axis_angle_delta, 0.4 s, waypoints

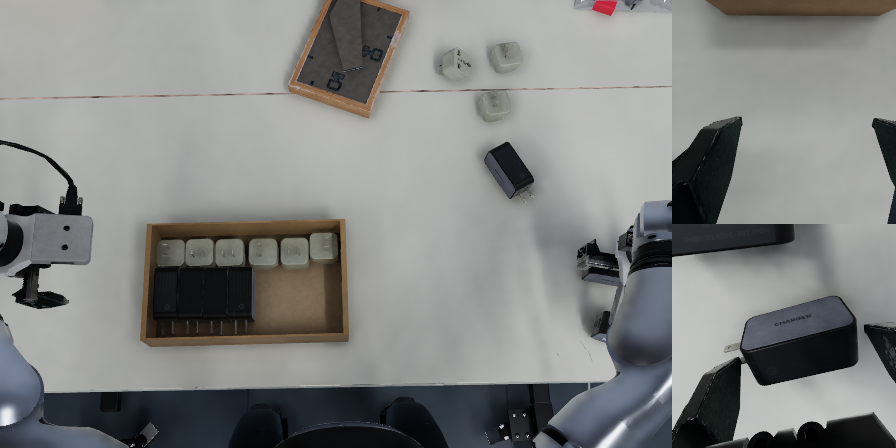R 280 -346 38, 9 -3 -100, 20 98 -1, 79. L 275 318 113, 1 -26 -97, -100 -1 0, 72. Camera 54 11 917, 31 -1 -95, -2 -100 0

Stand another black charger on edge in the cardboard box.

right position: 0.1 0.1 0.0; rotation: 0.85 -0.51 -0.15 0.4; gripper: 8.0
left position: 0.0 0.0 0.0; rotation: 0.99 0.04 0.12 0.1; gripper: 7.2
